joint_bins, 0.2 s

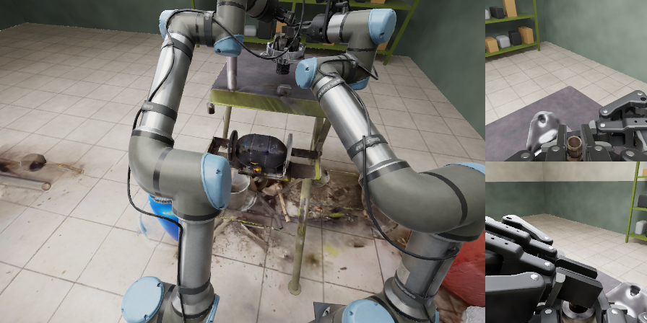R joints -69 -111 -55 -29 113 -6, 752 -48 1111, 70 68 -21, 70 -72 0, 31. L joints -96 -119 -30 -61 56 18, 753 -50 1133, 66 -65 -39, -70 -71 1, 15. Camera -96 37 1331, 68 5 -73, 9 -100 2

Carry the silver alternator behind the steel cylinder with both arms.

130 125 132 127 126 129 1 131 128 128 127 125 130 0
